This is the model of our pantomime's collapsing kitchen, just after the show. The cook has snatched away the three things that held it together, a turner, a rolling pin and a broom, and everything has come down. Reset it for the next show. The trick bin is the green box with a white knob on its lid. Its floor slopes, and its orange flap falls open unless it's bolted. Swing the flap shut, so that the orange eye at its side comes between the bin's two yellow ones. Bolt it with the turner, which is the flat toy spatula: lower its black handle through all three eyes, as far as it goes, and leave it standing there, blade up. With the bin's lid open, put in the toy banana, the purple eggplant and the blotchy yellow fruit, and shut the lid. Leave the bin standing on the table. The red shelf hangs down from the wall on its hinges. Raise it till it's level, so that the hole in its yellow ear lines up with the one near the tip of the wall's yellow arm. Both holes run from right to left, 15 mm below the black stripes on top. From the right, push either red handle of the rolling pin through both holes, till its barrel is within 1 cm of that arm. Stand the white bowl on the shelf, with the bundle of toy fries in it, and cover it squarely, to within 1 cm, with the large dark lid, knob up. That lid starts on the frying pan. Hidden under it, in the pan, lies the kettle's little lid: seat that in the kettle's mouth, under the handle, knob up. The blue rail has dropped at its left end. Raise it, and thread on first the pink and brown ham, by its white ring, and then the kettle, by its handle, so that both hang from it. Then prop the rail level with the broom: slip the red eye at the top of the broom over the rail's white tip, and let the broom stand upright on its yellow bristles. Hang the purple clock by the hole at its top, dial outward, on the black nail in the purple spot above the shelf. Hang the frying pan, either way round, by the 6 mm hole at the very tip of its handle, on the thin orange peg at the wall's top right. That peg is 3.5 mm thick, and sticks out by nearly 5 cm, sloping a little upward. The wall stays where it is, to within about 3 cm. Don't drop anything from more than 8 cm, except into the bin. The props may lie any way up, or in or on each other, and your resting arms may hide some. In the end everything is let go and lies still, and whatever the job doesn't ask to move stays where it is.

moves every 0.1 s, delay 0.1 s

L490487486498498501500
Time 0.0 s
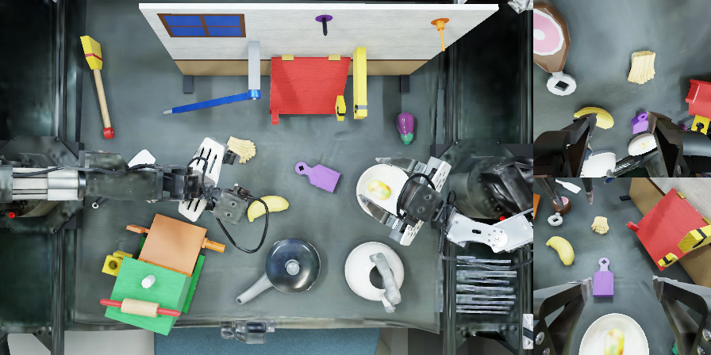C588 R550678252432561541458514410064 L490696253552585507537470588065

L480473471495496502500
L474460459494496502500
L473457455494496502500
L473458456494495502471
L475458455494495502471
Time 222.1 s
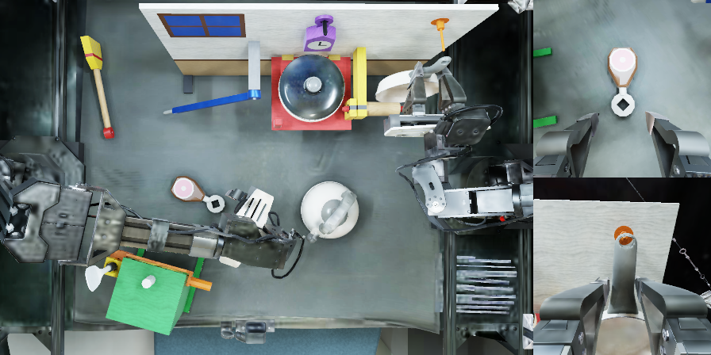C588 R569654300497509600400503497025 L483704236457587523545499589059

R499500505 L495513503
R498500506 L491515504
R498501506 L491516504
R499500506 L490516505
R499501505 L490515505
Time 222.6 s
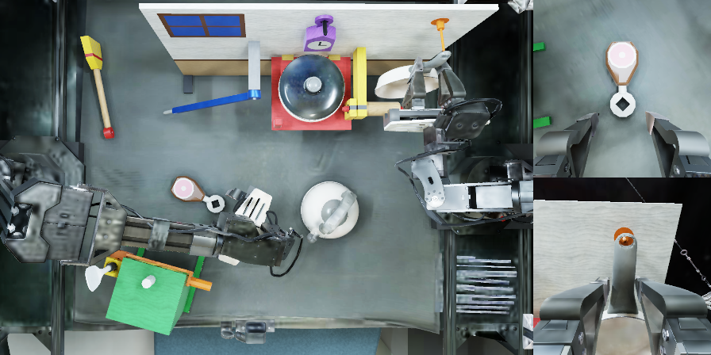C588 R569654303498509600400503498025 L482709236458588523546498589059

R498501504 L491513505
R499501504 L492512504
R499501504 L492510504
R499501504 L492510505
R500501504 L491511505
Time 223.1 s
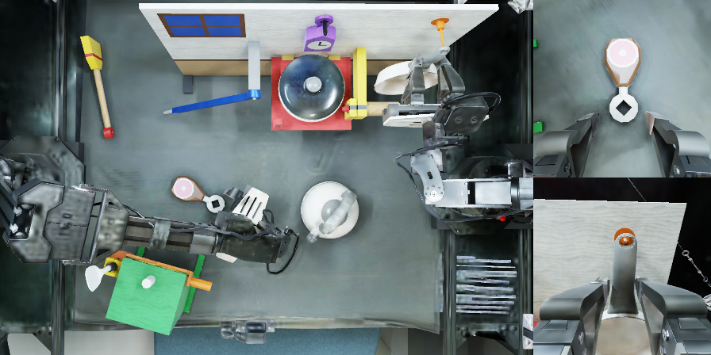C588 R569654304498509600400503497025 L481713237459588523546498589059

R500501503 L492509505
L493506504
L494504504
L494503504
L494502504
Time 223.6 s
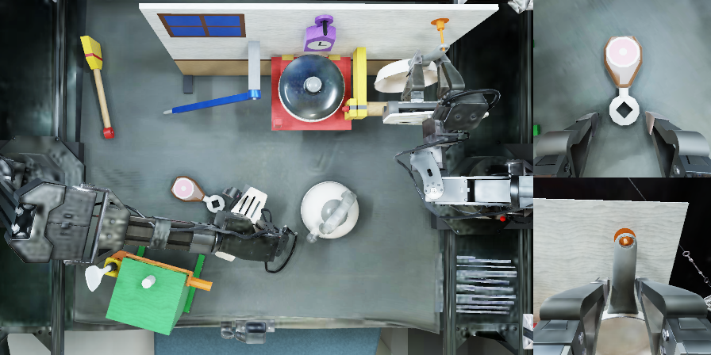C588 R569655305498509600400503497025 L480715237459588523546498589059

L495502504
L496502504
L497501503
L498501502
hold
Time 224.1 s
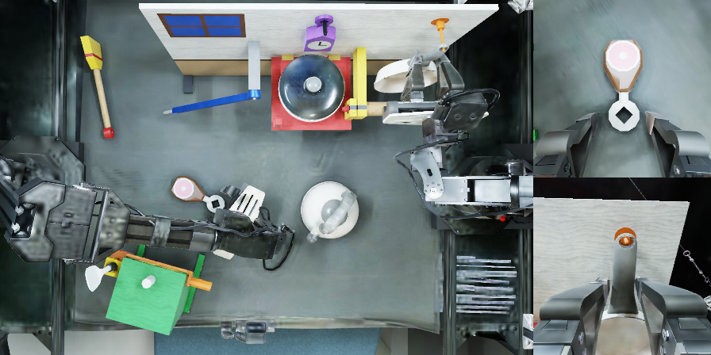C588 R569655305497509600400503497025 L478715238457587523546499589059

hold
hold
R500500503 L501499500500499500462
R500501506 L501499500500499500462
R500501508 L500500500499500500475
R500502508 L501500499499500500485
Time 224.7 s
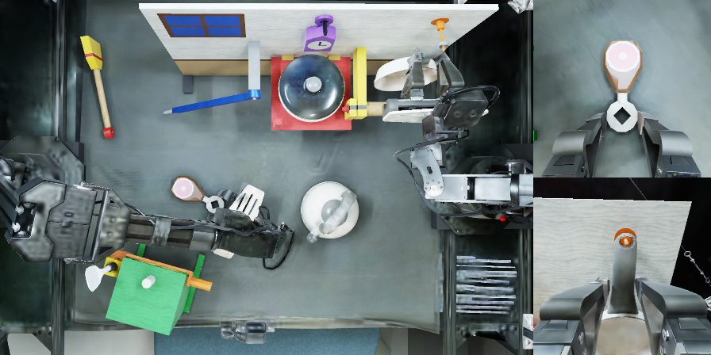C588 R569655306497509600400503497025 L478716238457587523545499589038

R500502508 L501500500500500500485
R500502508 L500500500500500500485
R500501505
R499501502
hold
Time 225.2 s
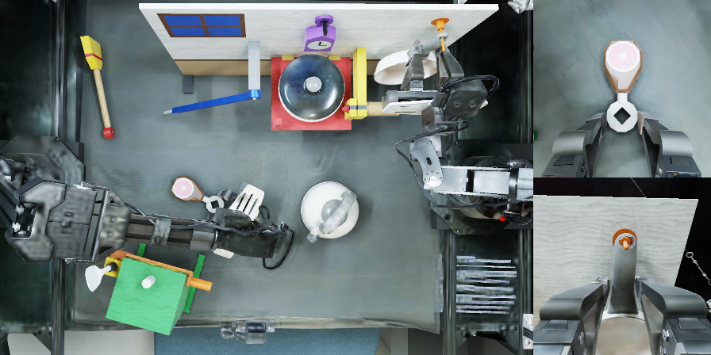C588 R569655309498509600400503497025 L478716238457587523545499589038

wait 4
R500500500500500500518
R500500500500500500518
R500500500500500500515
hold
hold
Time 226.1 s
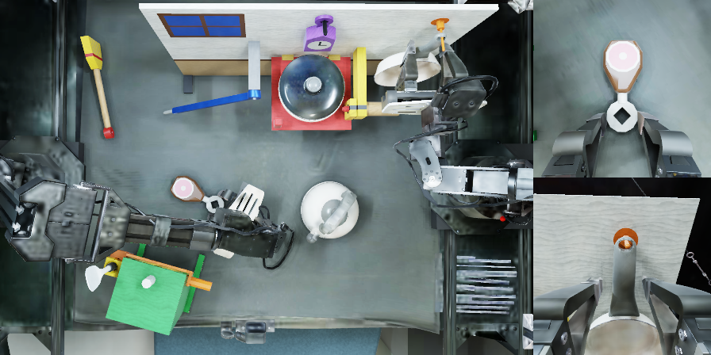C588 R569655310497509600400503497041 L478716238457587523545499589038

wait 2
R500498485 L501488500
R500495470 L500476499
R498493465 L502470500
R490493465497497497500 L500461502497500495490
R484493466493496494500 L497456506495499492490
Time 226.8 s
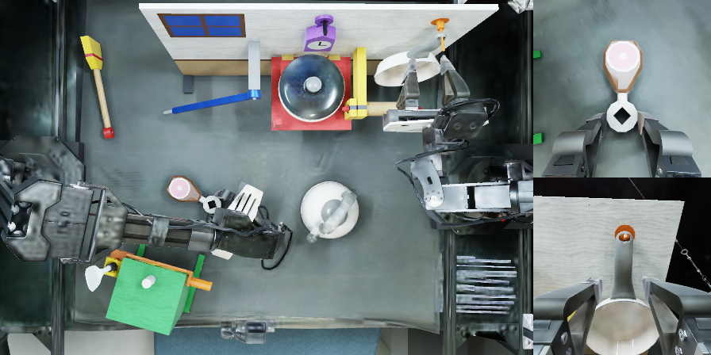C588 R569655301497509600400504497041 L477711238455586523545500589038

R484493474494496496500 L495464507496499493490
R478495482492495493500 L490468511495498492490
R471496489489494489500 L484469513493498490490
R463498491487492486500 L479469517491497486490
R461498493486491486500 L476472519490496484490
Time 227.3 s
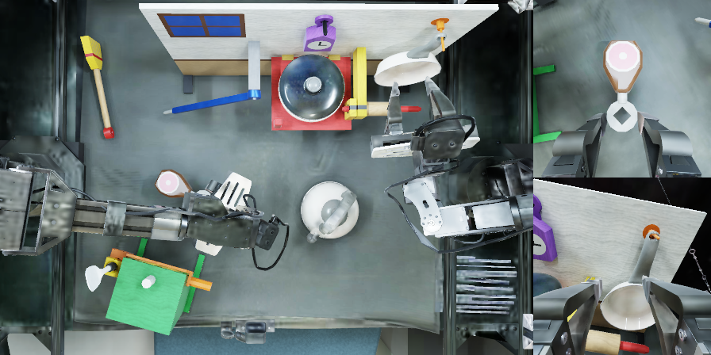C588 R558654291491525597403521486041 L472696243466593513542503591038

R461498495486491486500 L474476519490496484490
R461498495486491487500 L473479518490496484490
R461498496486490488491 L473481517491497483490
R461498496486490488491 L472483516491496483490
R461498497486489488494 L472484515492496483490
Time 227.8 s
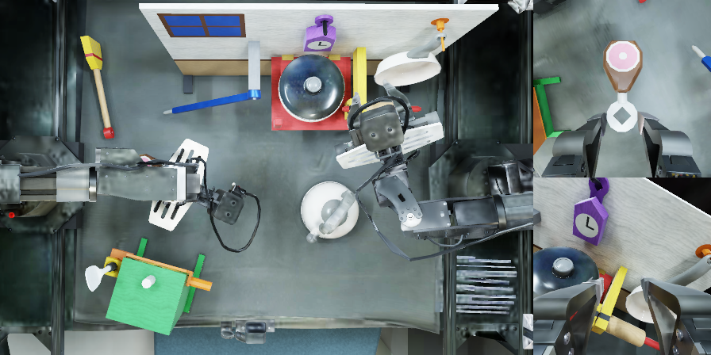C588 R542655289487547587415540466034 L461687251490600498538506592038

R462497497487489488500 L472486515493496483490
R462497497487489489500 L472487515494496484490
R462496498487489489500 L472488514494495484490
R462497498486489489500 L473489514495495484490
R462497499486489490500 L474490514495494483490
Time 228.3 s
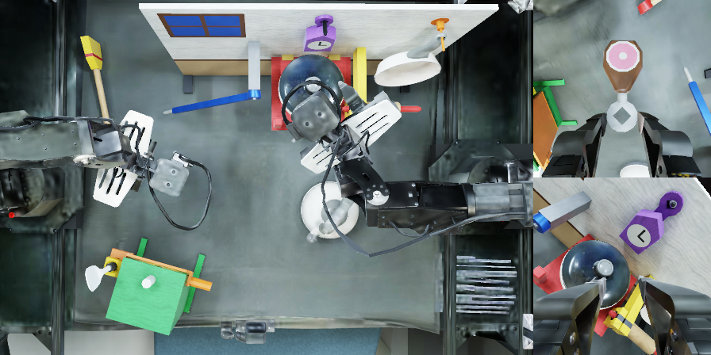C588 R529657287486564575432549446033 L450680257514598489534505594038

R462497498486488490500 L476490515495493484490
R462497499487487491500 L478490516496492484490
R464496499487487492500 L481490517496491484490
R465496500487487492500 L483491518496491485490
R466496500486487492500 L485491519496491485490
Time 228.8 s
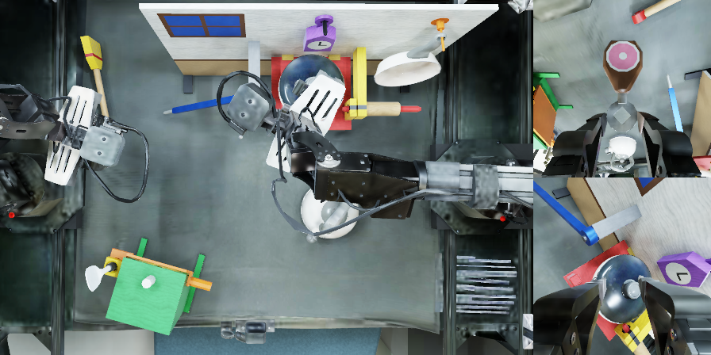C588 R513659286489582556458548423033 L438673266543590489524501597038

R467496500486487492500 L486492519496490485490
R468496500486486493500 L488493520496490485490
R469496500487486494500 L490493520496490485490
R470497500487485495500 L492493521496491484490
R472496500487486495500 L494493520496491484490
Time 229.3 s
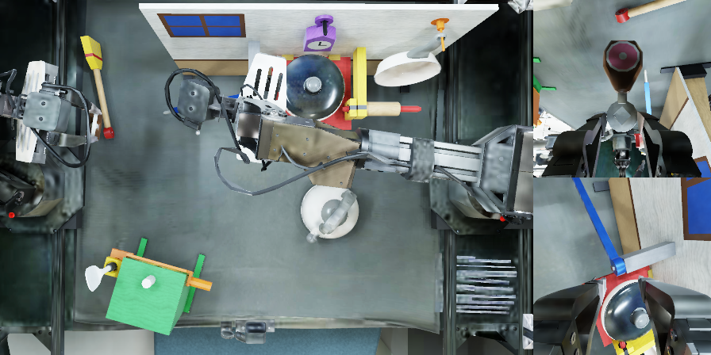C588 R501663286494592538482537409033 L433669275562578495512497599038

R481493500491490498500 L498496513495494489490
R486493500492492499500 L501497511495495490490
R487494500492491500500 L504497510496497490490
R487495500492490499500 L502497512496496490490
R491491501495493501500 L502499509497497492490
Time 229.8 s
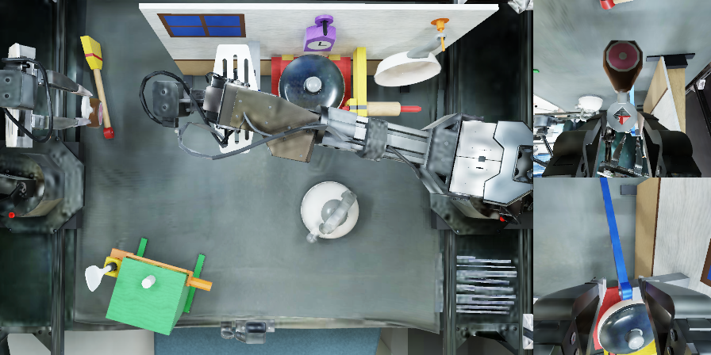C588 R494666286499597524501524403033 L431665282575567500503497600038

R494492500495495501500 L504499506497498492490
R495492499495494502500 L506498506497499492490
R496493500494494501500 L506498506496499492490
R496493501495494501500 L506498506496498492490
R496493501495494500500 L506498506497498492490
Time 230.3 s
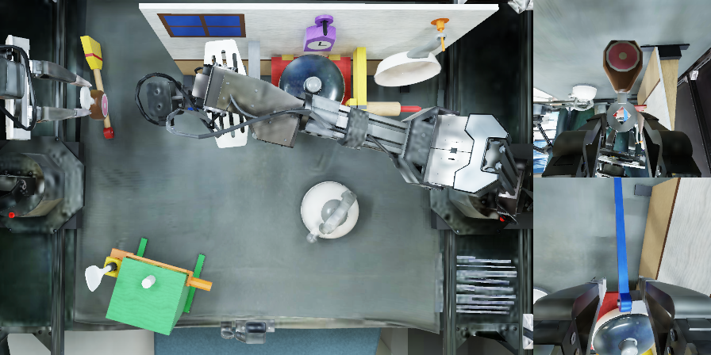C588 R493669286502599516510516402033 L432663285581559502500496600038

R496491500496495502500 L505499504497499494490
R496488499498497503500 L503501502496500496490
R497486500499498504500 L502502501496500497490
R497485499500499505500 L502502500497500498490
R497485500500499505500 L502502501497500498490
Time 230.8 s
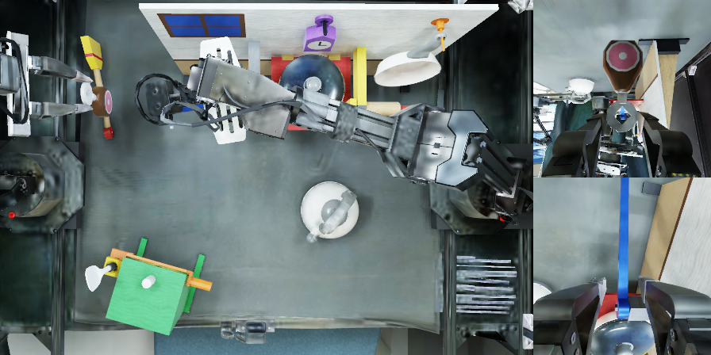C588 R493671287505599512514511402033 L432663287584554503498497600038

R497485500500499505500 L502502500
R498485499500499504500 L502501500
R499486500500499503500
R499488499
R500493500
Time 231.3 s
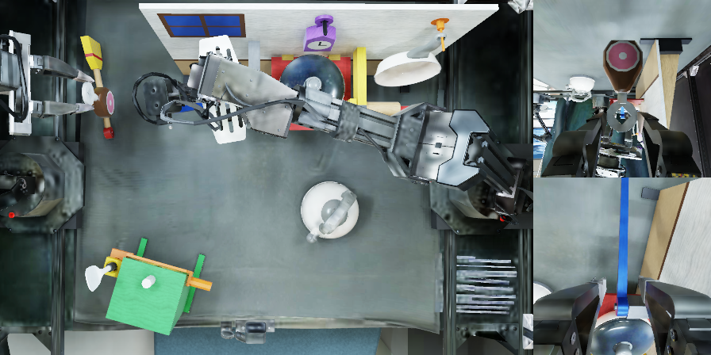C588 R492669286502599512515511402033 L433663287585553502498500600038

R501497500
hold
hold
hold
R500502500
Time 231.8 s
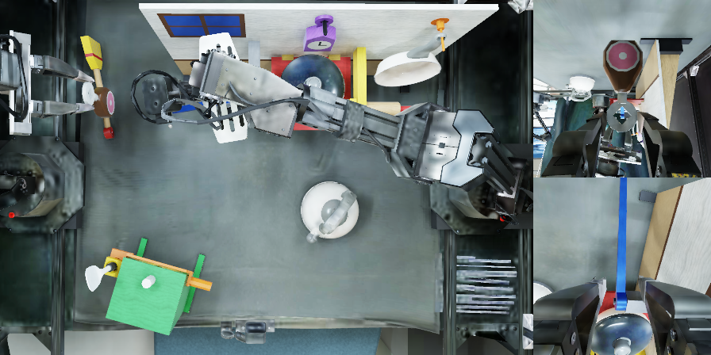C588 R492667286501599512515512402033 L433663287585553501498500600038

hold
hold
R500502500
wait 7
R499502500
hold
R500511501
R500518502
R500520502
R501508501
R502504501
R503502502
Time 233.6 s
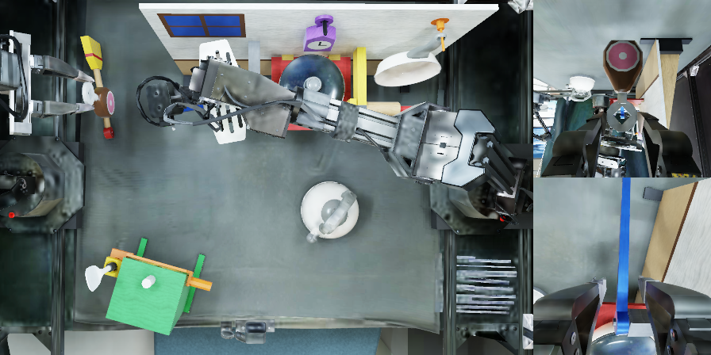C588 R492675287502599512516511402033 L433663287585553501498500600038

R502503501
R502503501
R502502501
R502501501
R502501502
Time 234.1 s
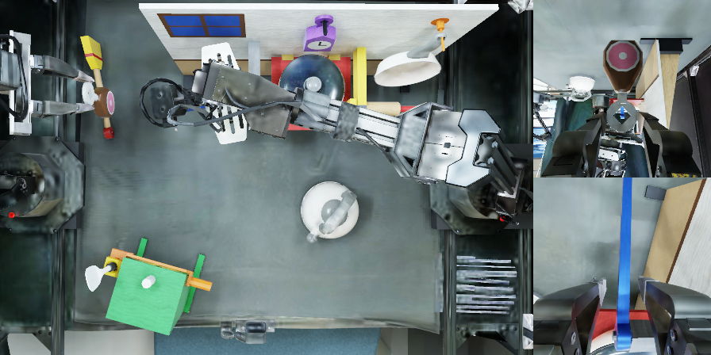C588 R492679287502599512517511402033 L433663287585553501498500600038

R501498501
R501497501
R501495500
R502495500
R502495500
R502494500
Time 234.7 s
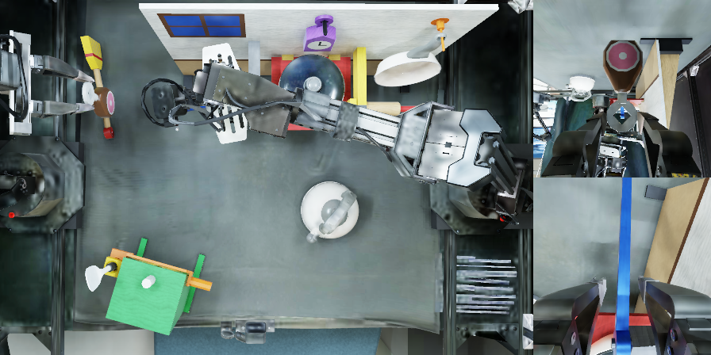C588 R492681288502599512516511402033 L433663287585553501498500600038

R501495500
R501497500
hold
hold
hold
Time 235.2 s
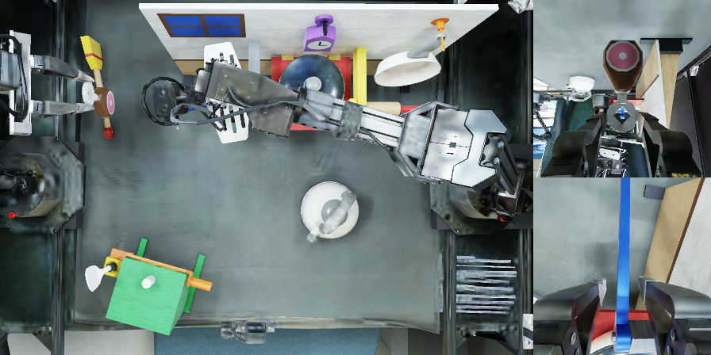C588 R492679288501599512515512402033 L433663287585553501498500600038

R500500499500501500468
R499499500500501500468
R499499500500500500481
R500500499500500500489
R499499499500500500489
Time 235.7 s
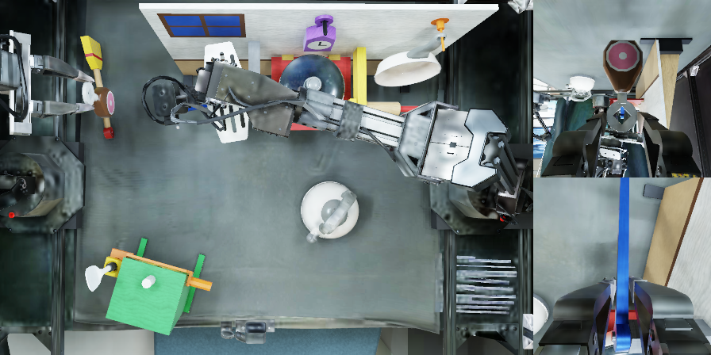C588 R492679288501599512515512402013 L433663287585553501498500600038

R500500500500500500489
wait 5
R497497499500499507490
R495495500500499514490
R493493499500499519490
R493492499500500521490
R493492499500500521490
R494492500500499521490
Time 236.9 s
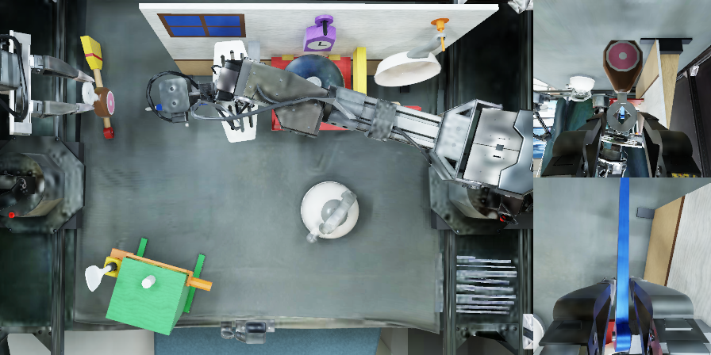C588 R489677288477597512511515402013 L433663287585553501498500600038

R495491499500499521490
R495491499500499521490
R496491499500500521490
R497491499501499521490
R497490499501500521490
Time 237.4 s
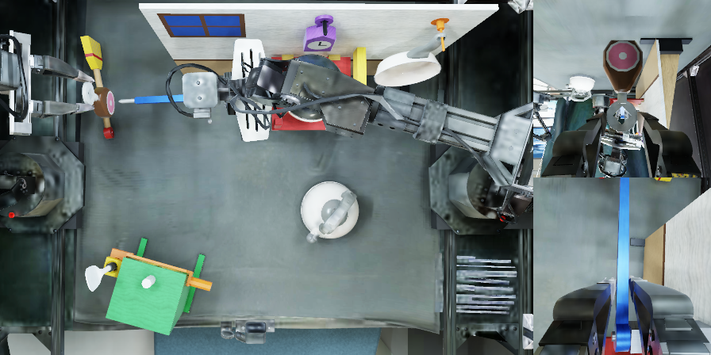C588 R487673288448585511506517402013 L433663287585553501498500600038

R498491499501500521490
R499494500500500514490
R500498500500500506490
hold
hold
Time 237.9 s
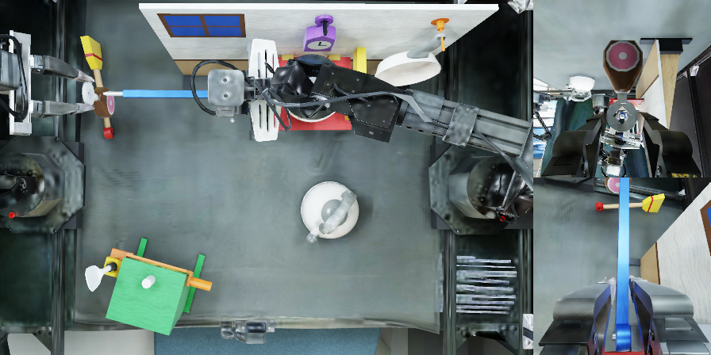C588 R486671288434574511503517402013 L433663287585553501498500600038

hold
L504500500
L508500500499499500490
L512499499
L515499499
L517500499
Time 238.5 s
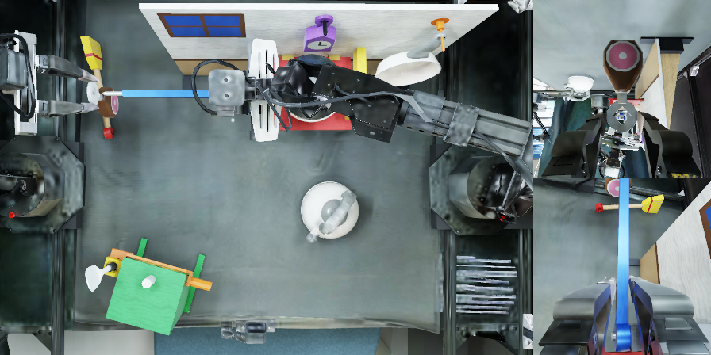C588 R486671288433574511503518402013 L436663287585553502497500600038

L518500500
L518500500
L519499501
L513498501
L512498501
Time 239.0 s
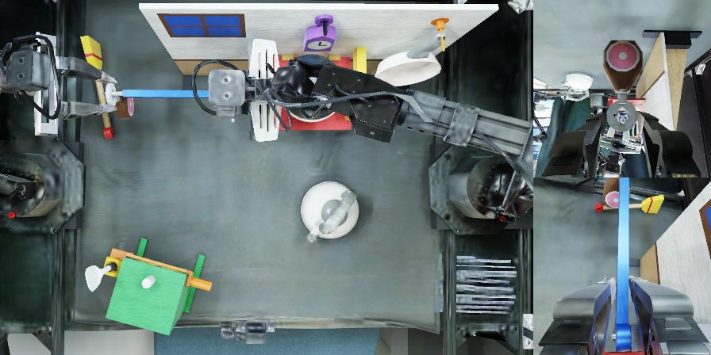C588 R486671288433574511503518402013 L443664287585553502497501600038

L512497501
L513497501
L509497501
L508497501
L509496501
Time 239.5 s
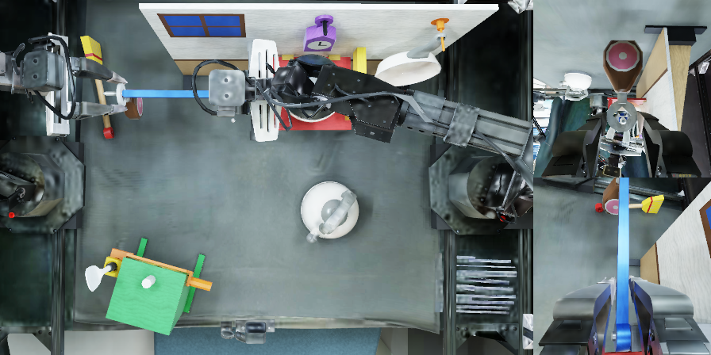C588 R486671288433574511503518402013 L446664287584554502497501600038

L511496500
L513495501
L513493501
L511492500501501497490
L509491500501501497490
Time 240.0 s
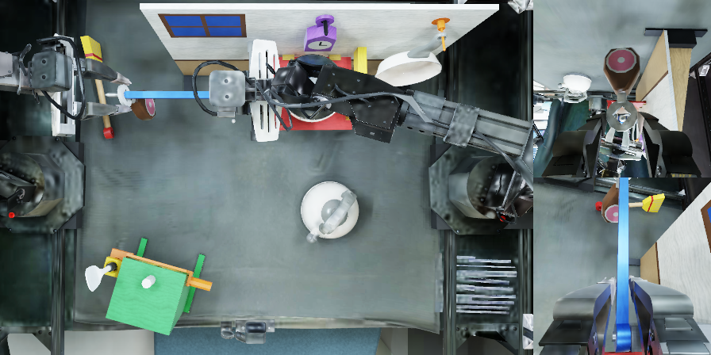C588 R486671288434574511503518402013 L448665287584554502497502600037

L506493501
L504495501
L503495501
L502496501
L501497501
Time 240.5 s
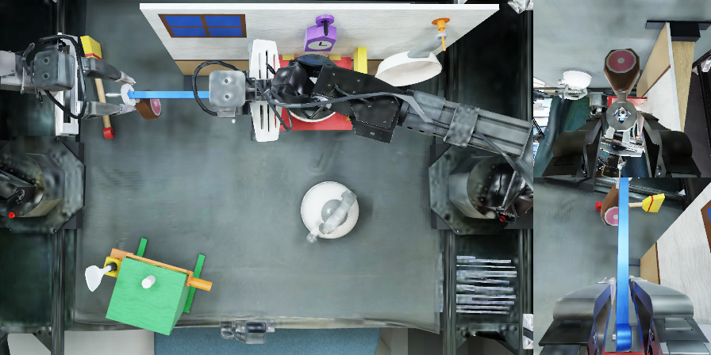C588 R486671288434574511503518402013 L450664287585553502497501600037

L501498501
hold
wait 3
L497502500
L494503501
L493503500
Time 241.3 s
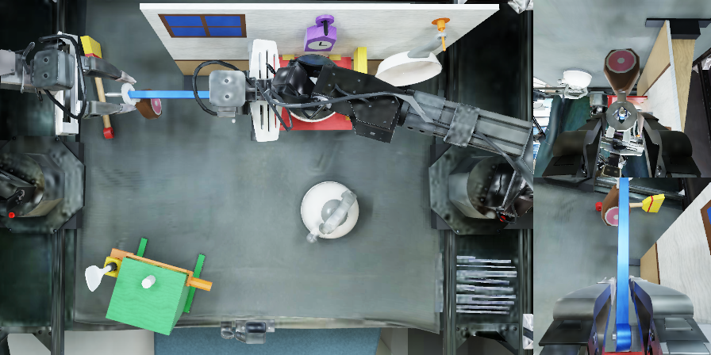C588 R486671288434574511503518402013 L450664287585553501498501600037

L491504501
L490506500
L490506500
L492506500
L495506499
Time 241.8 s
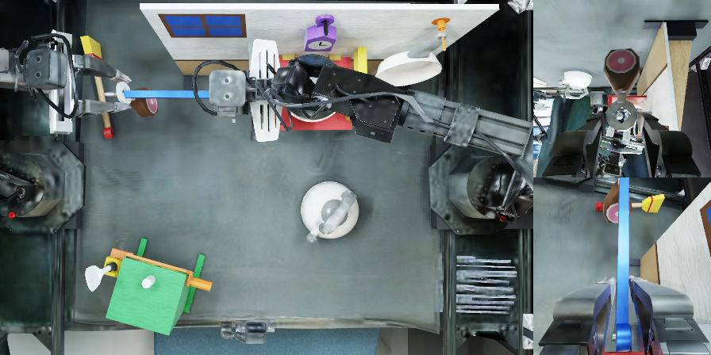C588 R486671288434574511503518402013 L447664288585552501499500600037

L496506499
L496506498
L496506498
L497504498
L499502499
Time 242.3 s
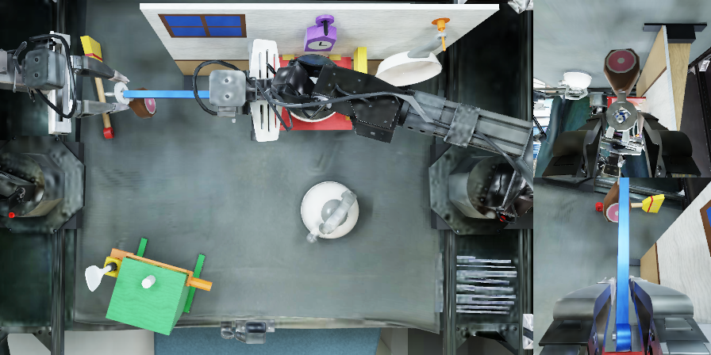C588 R486671288434574511503518402013 L447665287585552502498501600037

L499502499
L499502499
hold
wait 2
L500500500500501503490
L500500500500503506490
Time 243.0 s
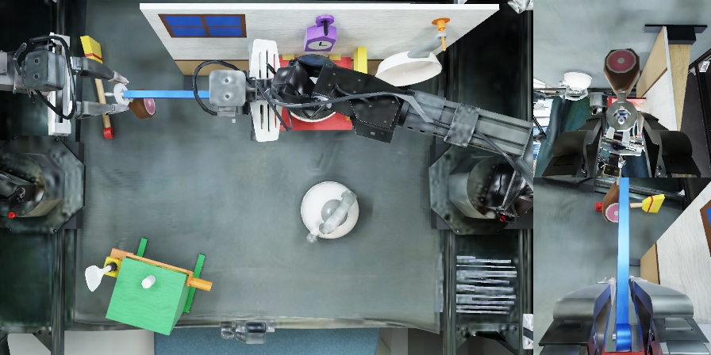C588 R486671288434574511503518402013 L446665287585553502498501600037

L502498500501504508490
L503496500501505509490
L504495500502505509490
L504494501502505508490
L505494500502505508490
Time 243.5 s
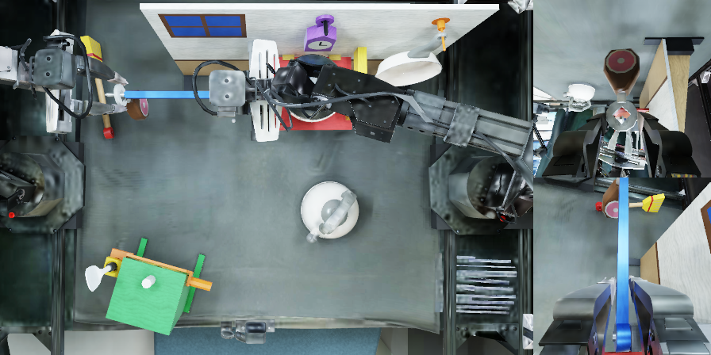C588 R486671288434574511503518402013 L446666287576564498502501600037

L505493501502505508490
L508493501502505506490
L510493501501504504490
L511494501501502502490
L513493501
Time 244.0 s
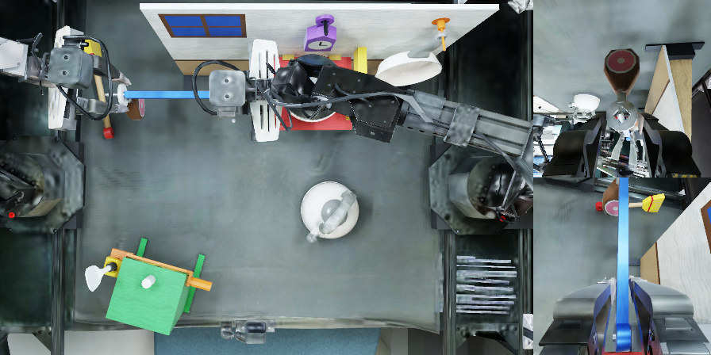C588 R486671288434574511503518402013 L447666287570571494506502600037

L514493501
L515491501502502498490
L515489501502502497490
R500498500 L515487501502501496490
R500498500 L514487501502501495490
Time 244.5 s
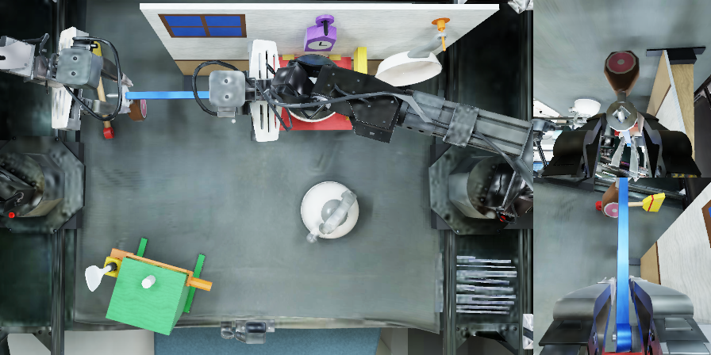C588 R486671288434574511503518402013 L447668287567574494507502600037

R500498500 L513487502502501496490
R499498499 L512488501501501496490
L512488501501501496490
R500498500 L512488501502501496490
L512488501502501496490
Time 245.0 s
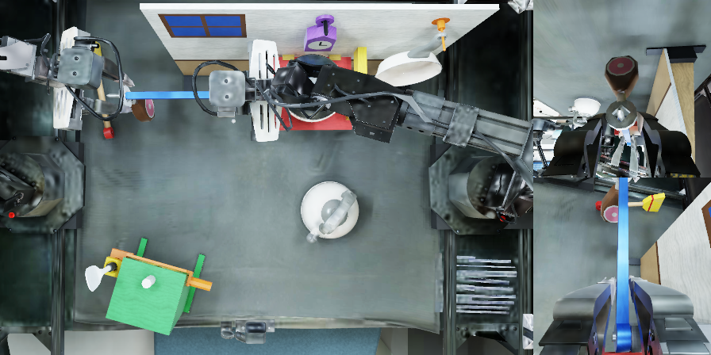C588 R486671288434574511503518402013 L448668287567574494507502600036

L512488501502501496490
L512488501502501496490
L512488501502501496490
L512488501502501496490
L511488501502501496490
L511488501502501496490
L507490501501501497490
L503492501
L503492501
L501494501501500498490
L498496501
L496497501500500500490
L494499501
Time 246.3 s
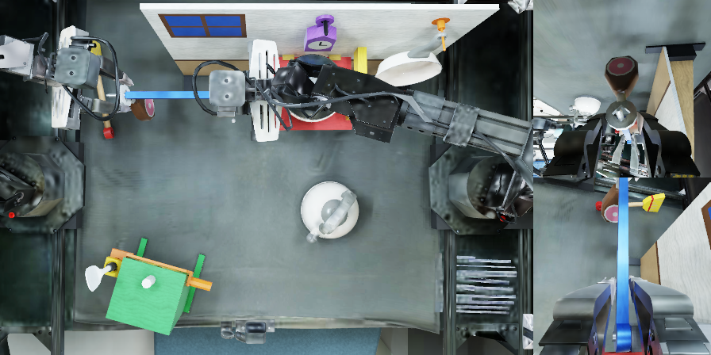C588 R486671288434574511503518402013 L447667287568573494507502600036

L493501500
L493501501500499501490
L494501501
L496501501
L498501501
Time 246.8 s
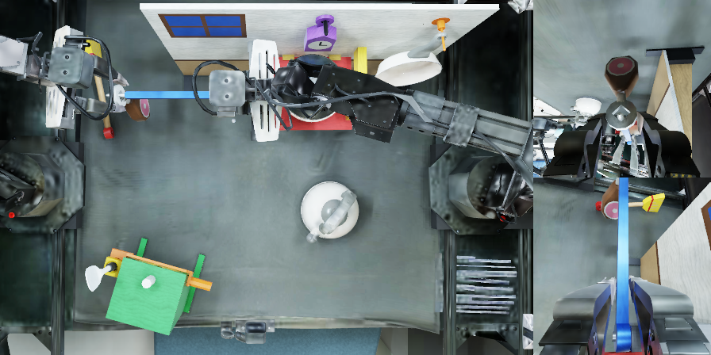C588 R486671288434574511503518402013 L445667287568573493507502600036

hold
L498501501
L498501501
L499500500501501503490
L500499500502502505490
L502497500502504507490
L504494502503504507490
L505493502503505507490
